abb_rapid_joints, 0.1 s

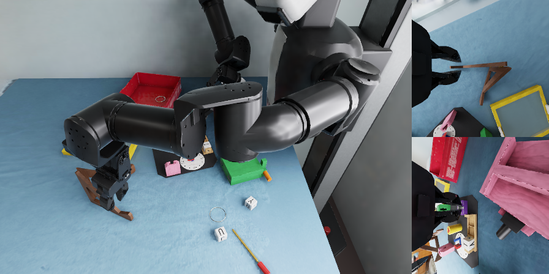R joints -123 -25 158 -146 48 35 49, 362 -92 38, 53 15 -83, -28 96 0, 10. L joints 75 142 69 -66 96 68 -7, 573 286 75, 19 -11 -98, -49 -87 0, 24. Camera 315 703 724, -1 -73 -68, -100 1 0
T_ROB_R: MoveAbsJ [-122.9,-24.9,157.5,-145.7,48.4,34.9,49.2], vmax, fine, tool0;
T_ROB_R: g_MoveTo 10.0;
T_ROB_L: MoveAbsJ [75.1,141.5,69.3,-65.8,95.7,68.1,-7.4], vmax, fine, tool0;
T_ROB_L: g_MoveTo 24.3;

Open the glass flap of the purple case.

T_ROB_R: MoveAbsJ [-126.7,-25.8,153.1,-143.2,38.0,25.0,45.0], vmax, fine, tool0;
T_ROB_R: g_MoveTo 0.0;
T_ROB_L: g_MoveTo 24.5;
